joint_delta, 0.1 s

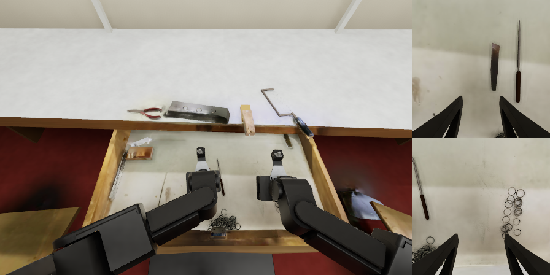R joints -1 30 54 -109 -25 -57 63, 371 -175 124, 30 -2 -95, -3 -100 2, 59. L joints 11 -9 -66 88 29 68 -59, 400 36 77, 27 3 -96, 9 -100 0, 46. Torso joints 47. Base. Camera 219 24 710, 49 0 -87, 0 -100 0

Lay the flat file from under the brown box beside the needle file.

R500500500500500500500502 L500438470586474506476513 B500500500
